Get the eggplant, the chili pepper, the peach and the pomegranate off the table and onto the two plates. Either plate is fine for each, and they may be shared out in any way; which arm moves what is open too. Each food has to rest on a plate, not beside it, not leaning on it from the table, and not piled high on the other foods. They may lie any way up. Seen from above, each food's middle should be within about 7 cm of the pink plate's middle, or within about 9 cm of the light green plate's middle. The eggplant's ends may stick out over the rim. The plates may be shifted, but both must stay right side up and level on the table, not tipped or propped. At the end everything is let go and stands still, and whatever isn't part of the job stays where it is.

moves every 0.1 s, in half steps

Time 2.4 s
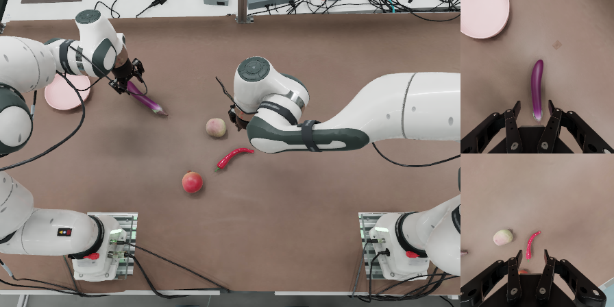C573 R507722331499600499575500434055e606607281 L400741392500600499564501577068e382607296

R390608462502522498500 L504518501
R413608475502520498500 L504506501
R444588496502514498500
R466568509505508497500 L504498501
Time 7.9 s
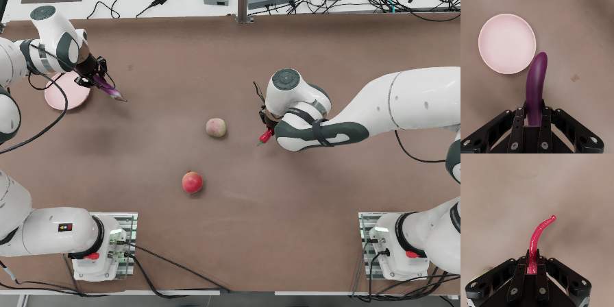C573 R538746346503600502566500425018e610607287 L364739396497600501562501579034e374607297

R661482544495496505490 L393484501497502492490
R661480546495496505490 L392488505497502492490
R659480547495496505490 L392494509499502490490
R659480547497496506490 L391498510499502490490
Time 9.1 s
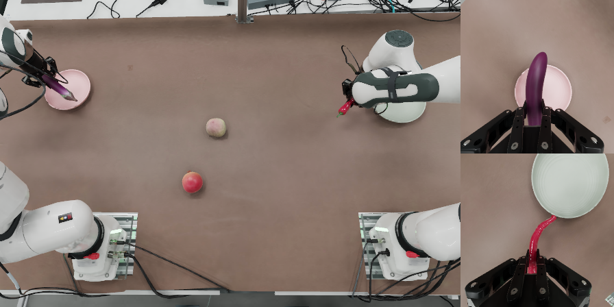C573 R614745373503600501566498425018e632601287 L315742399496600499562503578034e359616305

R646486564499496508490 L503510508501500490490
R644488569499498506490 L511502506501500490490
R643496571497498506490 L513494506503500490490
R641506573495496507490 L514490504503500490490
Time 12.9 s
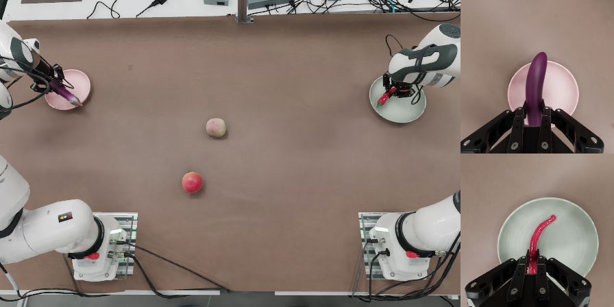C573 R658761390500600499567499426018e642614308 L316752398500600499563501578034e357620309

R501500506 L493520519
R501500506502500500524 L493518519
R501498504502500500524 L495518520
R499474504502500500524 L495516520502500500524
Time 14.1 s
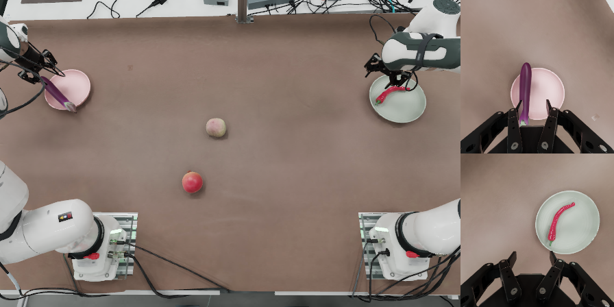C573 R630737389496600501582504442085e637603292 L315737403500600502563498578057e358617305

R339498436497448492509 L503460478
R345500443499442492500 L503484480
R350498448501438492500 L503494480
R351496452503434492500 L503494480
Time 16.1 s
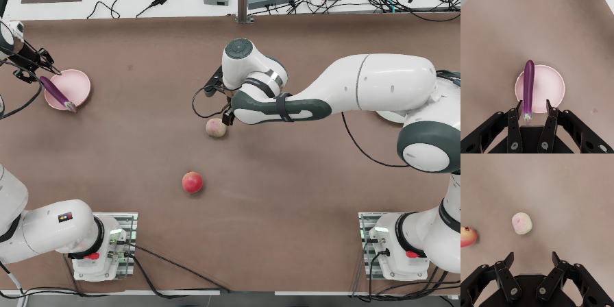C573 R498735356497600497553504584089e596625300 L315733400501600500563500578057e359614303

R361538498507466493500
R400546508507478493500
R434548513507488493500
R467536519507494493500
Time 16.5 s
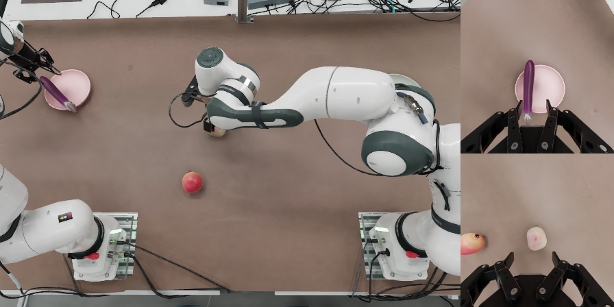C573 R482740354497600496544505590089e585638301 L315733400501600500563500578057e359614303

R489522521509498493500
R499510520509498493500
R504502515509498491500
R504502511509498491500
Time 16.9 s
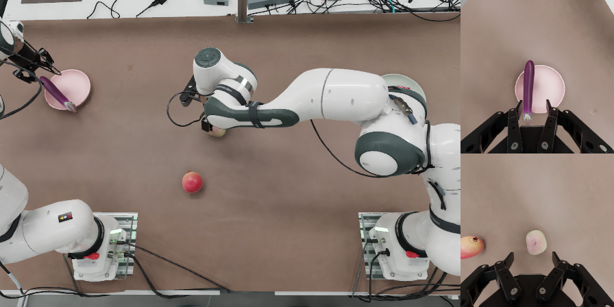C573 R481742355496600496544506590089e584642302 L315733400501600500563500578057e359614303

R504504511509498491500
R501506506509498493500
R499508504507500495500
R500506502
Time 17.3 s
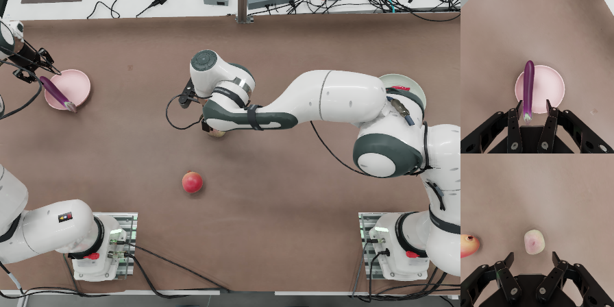C573 R481742356500600499541501591089e583642302 L315733400501600500563500578057e359614303

R501502504
R503500505
R504498503
hold
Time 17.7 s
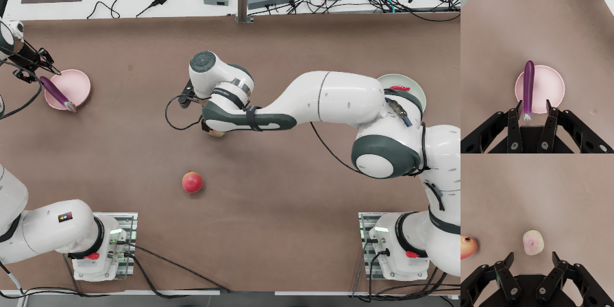C573 R481743356500600500542500591089e582643301 L315733401501600500563500578057e359614303

hold
hold
hold
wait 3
R492508501 L520502487500500500513
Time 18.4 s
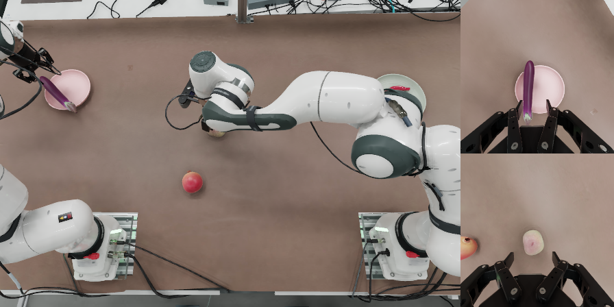C573 R481743356500600500543500590089e582643301 L315733401501600500563500578058e359614303

R483518506 L540502474500502500513
R481538505 L581502445500506500530
R481556507 L615498416500510500518
R485572508 L643494391500512500516
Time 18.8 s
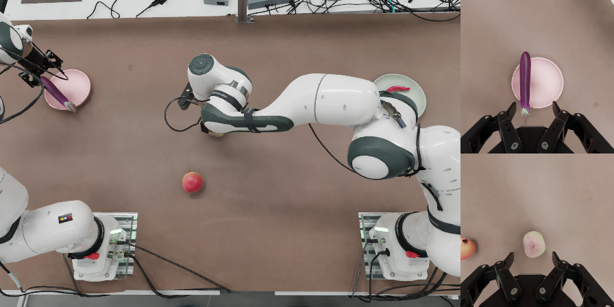C573 R481746356501600500542500591089e581646302 L325735396501600500566500575086e362611299

R484578510 L656488375500514500500
R484574512 L657486367502514500500
R484570512 L655486365502516502500
R484558512 L651488364502516502500
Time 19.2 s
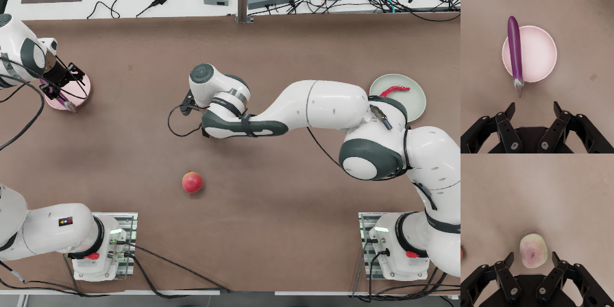C573 R481757356502600499542500591089e579652302 L348735382501600499572500569088e370602287

R486546510 L649488366502518502500
R486534510 L646490370502518500500
R486524510 L642490371502520500500
R489516508 L640490373504520501500
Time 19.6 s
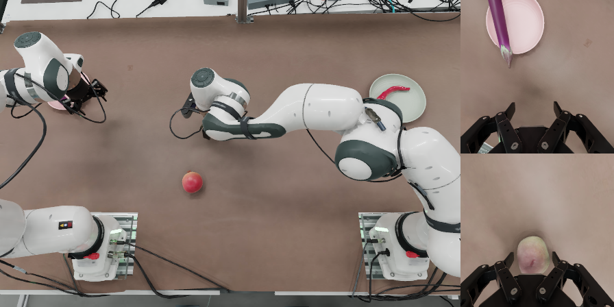C573 R480762356502600499542500591089e578655303 L370735365500600498580501560088e377597273

R489510508 L641490375504520501500
R489508506 L643488377504518501500
R491508507 L643488377504518499500
R491506507501500504460 L645488380505516497500
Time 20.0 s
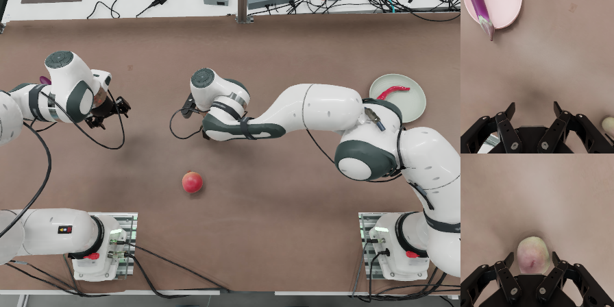C573 R480762356502600499542500591089e578655303 L392734349499600498587502549088e381594260

R491506507501500504460 L643490381505516497500
R491506507501500504460 L641490381505516497500
R493508505502500502460 L638490383505516497500
R495508505500500502460 L636490384505516497500
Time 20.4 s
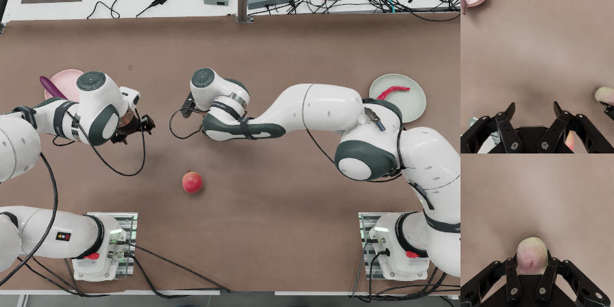C573 R479762356501600500542500591063e578655303 L412734335498600498592502540088e383594249

R497510504500500502460 L634492386503514496500
R497508504500500502460 L634492386503514496500
R497508504500500502460 L634494386503512496500
R497508504 L633498388503512496500
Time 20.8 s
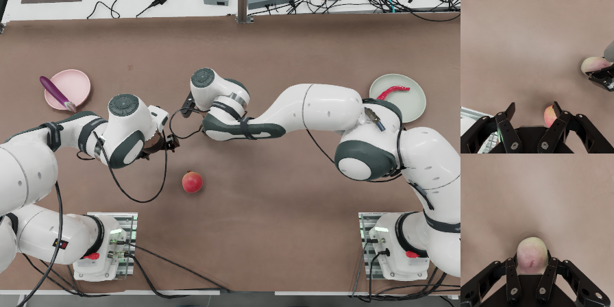C573 R479762357500600500542500591063e578655303 L436734317498600500596502529088e384595242

R497508504 L633502392501510496500
R497508504 L618514408501508496500
R497508504 L608526423499504496500
R498508502 L579540445495500495500
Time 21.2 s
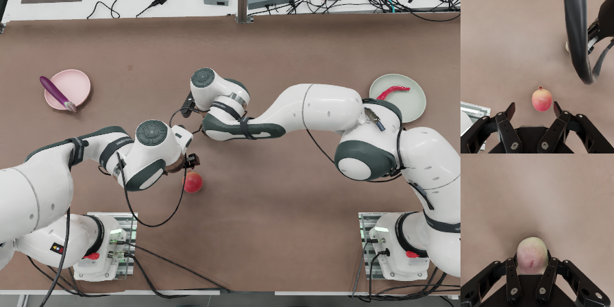C573 R479762357500600500543500591063e578655303 L452735304498600503597501522088e386595241

R500508502 L556550464493498495500
R500508502 L533542479490496497500
R500508502 L520528489492494497500
R500508502 L513516496494496499500
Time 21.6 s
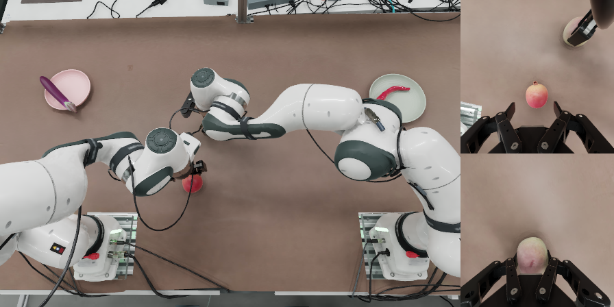C573 R479762357500600500543500591063e578655303 L457740300500600501598500522088e389595246

R500508502 L510506499
R500508502 L508504501
R500508502 L506504501
R500508502 L504504499
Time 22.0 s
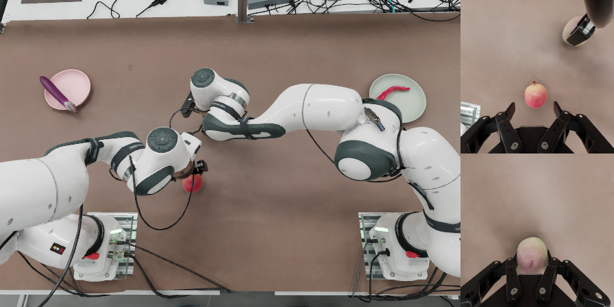C573 R479762357500600500543500591063e578655303 L458740301500600501597500523088e389595247

R500508502 L502506498
R500508502 L502504498
R500508502
R500508502
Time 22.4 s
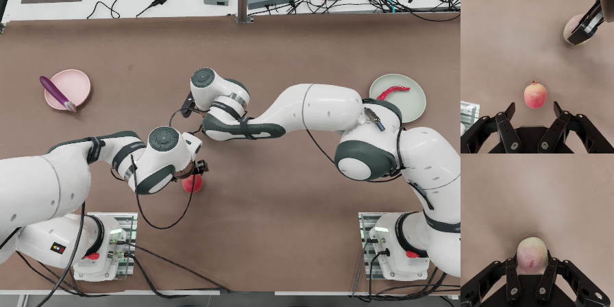C573 R479762357500600500543500591063e578655303 L458741300500600499597500524088e390595248

R500508502
R500508502
R500508502
R500484502
R500460502
R520416505
R542374504
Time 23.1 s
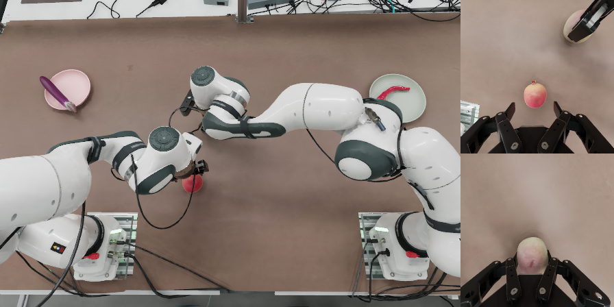C573 R478759359499600501543499590063e579653303 L458741300500600499597500524088e390595249

R594362506
R644368499495498495490
R686402489493498495490
R707434482490496497490
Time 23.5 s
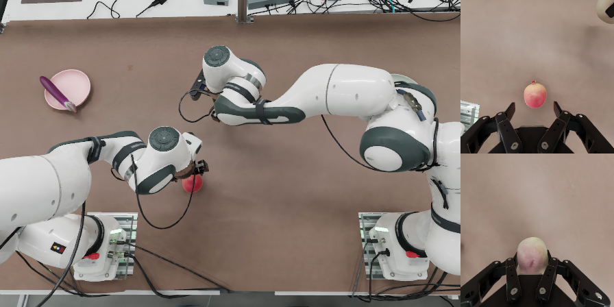C573 R492743366499600504545497589063e589637304 L458741300500600499597500524088e390595249

R714462473490496499490
R715476469490496499490
R709480466490496499490
R705478465492496501490
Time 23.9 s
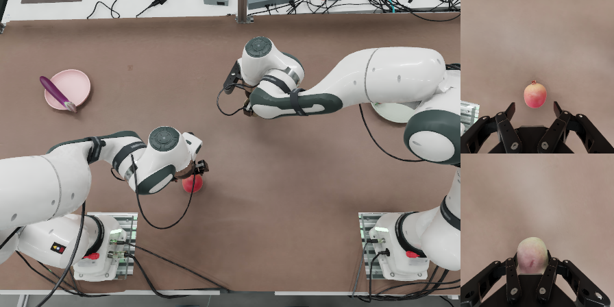C573 R521742370500600503544497590063e604621302 L458741300500600499597500524088e390595249

R701476467492496501490
R698474470494496501490
R698474472494496501490
R696476474494496501490
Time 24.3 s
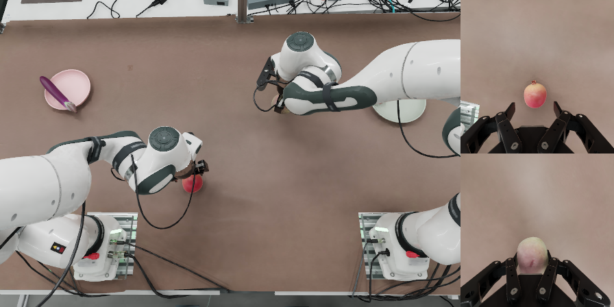C573 R548742372501600502544498590063e616611298 L458741300500600499597500524088e390595249

R696476476496498501490
R693478478
R691478479
R687478479
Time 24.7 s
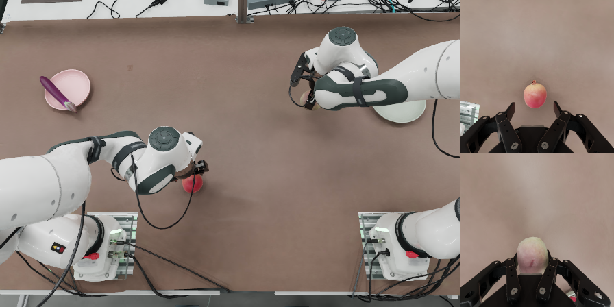C573 R573742375501600502544498590063e624606293 L458741300500600499597500524088e390595249

R685478480
R683480480
R680480482
R677482481
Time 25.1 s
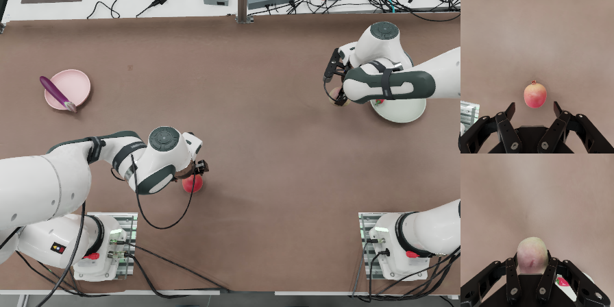C573 R604741378502600501544498590063e633602289 L458741300500600499597500524088e390595249

R674482483
R670482482
R668482484
R666482484497498506490
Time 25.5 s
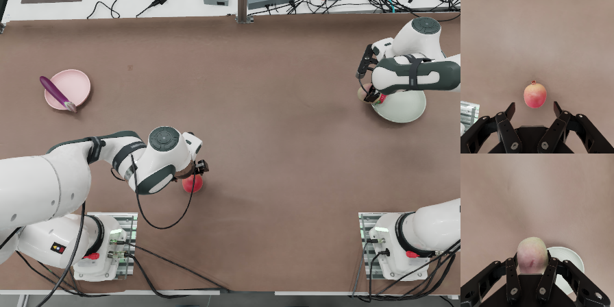C573 R632741381502600501543498590063e639601288 L458741300500600500597500524088e390595248

R662486485497498506490
R659490489497498506490
R637498492497498506490
R616508497497498506490
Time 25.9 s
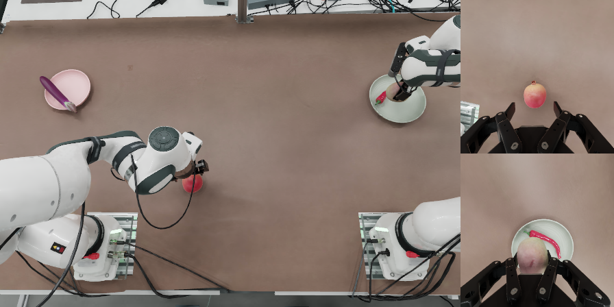C573 R658741382503600501543498590063e644602288 L458741301500600500597500524088e390595248

R573520496497498508490
R539530496497498508490
R511524496497498508490
R495514491499498508490
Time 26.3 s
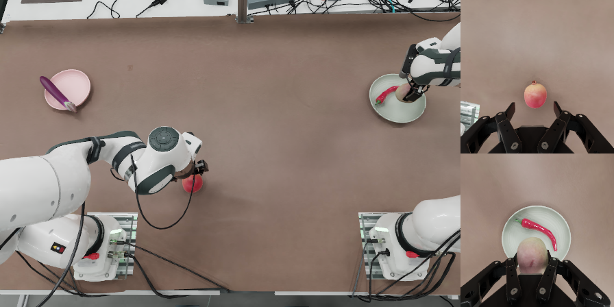C573 R667745383503600500543498590063e647604292 L458741300500600500597500524088e390595248

R489502490499498508490
R490494488499498508490
R490492486499500508490
R490492486499500508490
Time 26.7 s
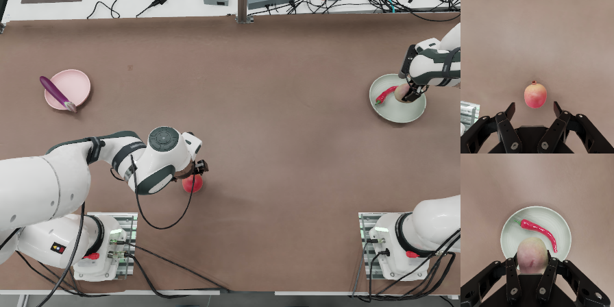C573 R666746383502600501543498590063e647604293 L458741301500600500597500524088e390595248

R492492485
R494492485
R496492485
R496492485
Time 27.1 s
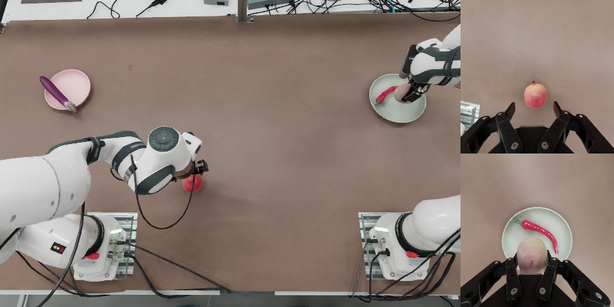C573 R666746383500600500543500590063e647604293 L458741301500600500597500524088e390595248

R496492489
R495494491
R497496495
hold
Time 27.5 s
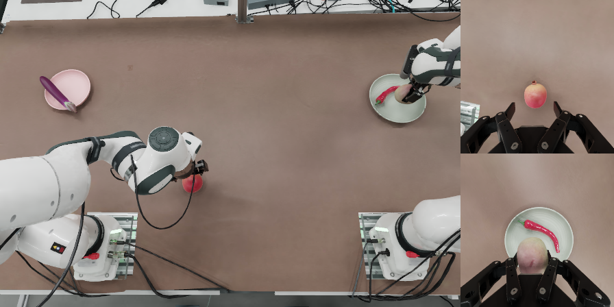C573 R666744381500600500543500590063e647603291 L458741301500600500597500524088e390595248

hold
hold
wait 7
R504512501 L502522498
R508522501 L504544499
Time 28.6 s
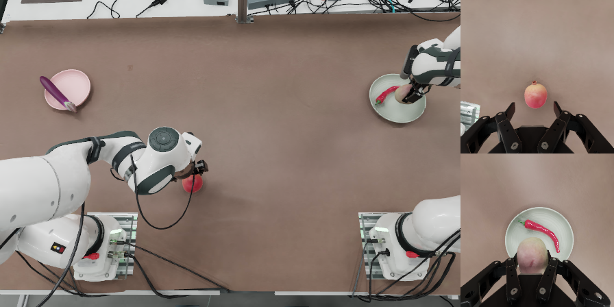C573 R666744381500600500543500590063e647603291 L457741301499600501597501523088e390595249

R510538501 L508562499
R512552502 L512576498
R510562503 L517576496492498497500
R509568505 L519570495491496495500
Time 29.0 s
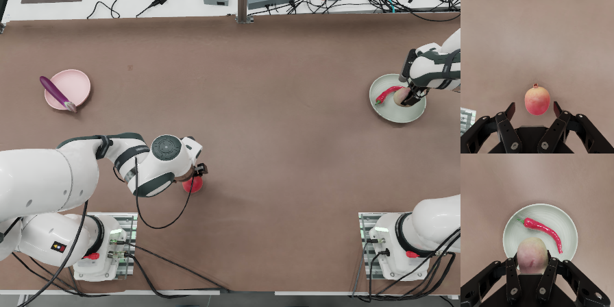C573 R667750380499600499543501590063e648605294 L456748301498600504597501523088e393595255

R507562507 L519564495491496495500
R505556509 L519556497493498495500
R505542509 L518554499493498495500
R503532510 L516552500493498495500
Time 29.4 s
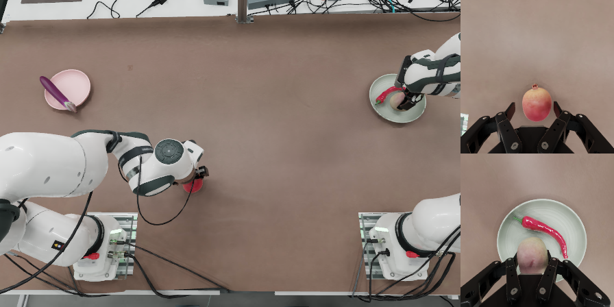C573 R667756380499600499544501590063e649608298 L457753300498600503597501522088e396597263

R504524513 L516552500493496495500
R504520513 L518554501491496495500
R504516513 L519544497490496497500
R504514513 L519536495490498497500
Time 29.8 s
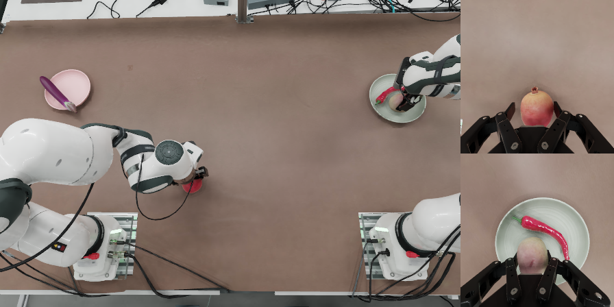C573 R667758380499600499544501590063e649609300 L456758301498600503597501523088e398598270

R504512513 L521526495492498497500
R504510515 L521520497495498495500
R502508512502498498527 L520518499495498495460
R503506508500498498527 L518518499495498495460
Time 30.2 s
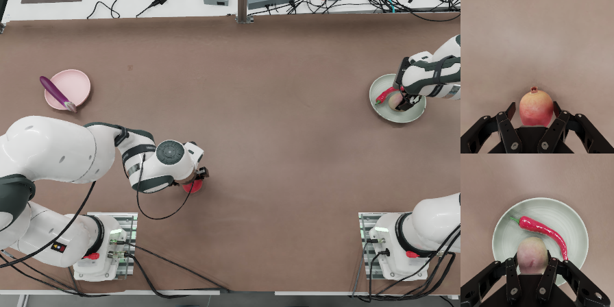C573 R667759381500600500543500590066e649609300 L457759301499600502597500523080e398599271

R501484504500498500527 L514518498494498497460
R502462502500500500520 L511518496494498499460
R500424498500500500507 L509516495494498499460e508510525
R499388492 L509516495494498499460
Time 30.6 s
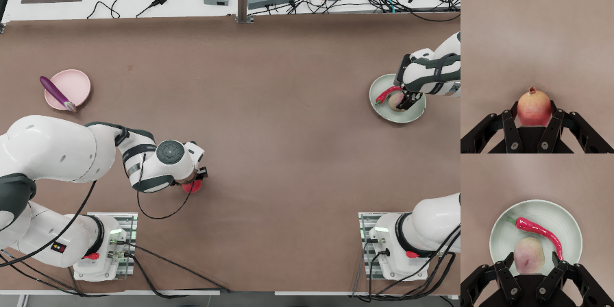C573 R668756383500600501543499590089e649608299 L457759301499600502597500523074e398599271

R498368486 L509492495494498499490
R497362481 L509468495494498499490
R497384477 L495424507494498499490
R498410475 L473384522
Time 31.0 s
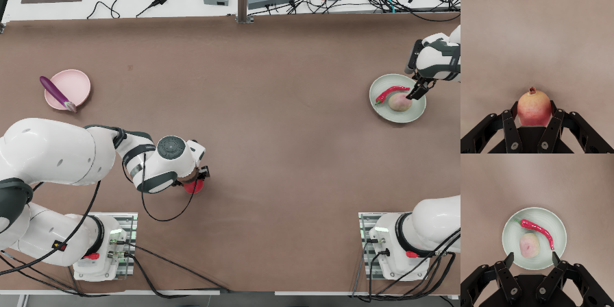C573 R668739384500600502543499590089e647603290 L459755300501600497597500526074e397598268

R498446475 L427372558
R498472475 L391378583508504501490
R498488475 L363410597508502501490
R498492475 L346446601
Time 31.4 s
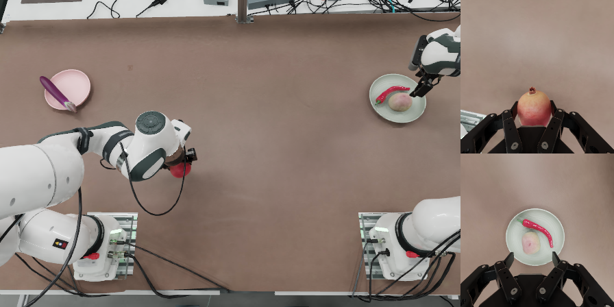C573 R668735383499600501543499590089e646601287 L447739313500600500597500524074e389595249

R499492480 L344476597
R500490484 L349494593
R501490490 L353500594
R501492494 L355500596
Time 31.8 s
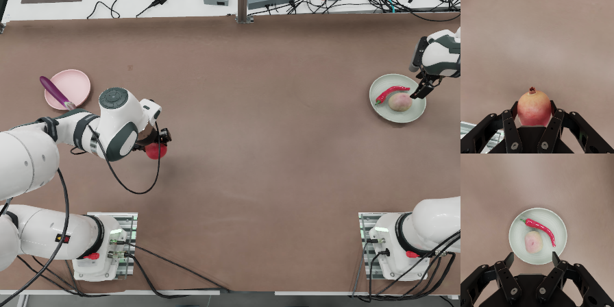C573 R667734381499600500543500590089e646600285 L424737329500600502597499526074e386594248

R502496498 L359504597496504501490
L364506602496506499490
R502504502 L369508606494506499490
R502504502 L371512611494506499490
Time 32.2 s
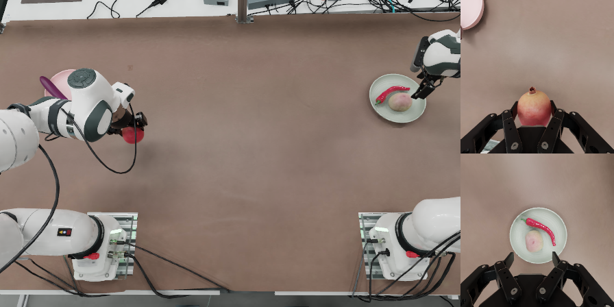C573 R668734381499600500543500590089e646600284 L403736344499600503597500526074e384594255

R499504504 L372514613492504499490
R499504504 L372516613492504497490
R499504504 L370516613492504497490
R499504504 L368516612492504497490
